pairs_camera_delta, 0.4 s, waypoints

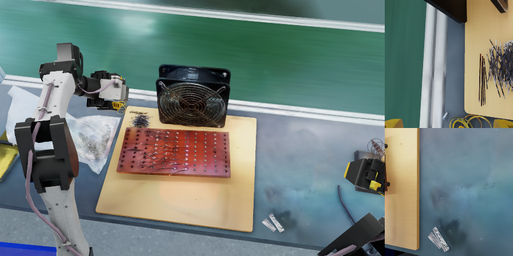R 390 117 810, -39 -2 92, 85 38 37, 94. L -218 -101 1064, 60 9 79, -8 100 -6, 50. Camera 968, 0 -55 -84

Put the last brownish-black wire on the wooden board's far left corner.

R: position x=+0 y=+0 z=+0 rotation rx=+0.1 ry=+0.1 rz=-0.1 | L: position x=+1 y=-4 z=-7 rotation rx=+1.4 ry=+0.0 rz=+0.5 grip=-1
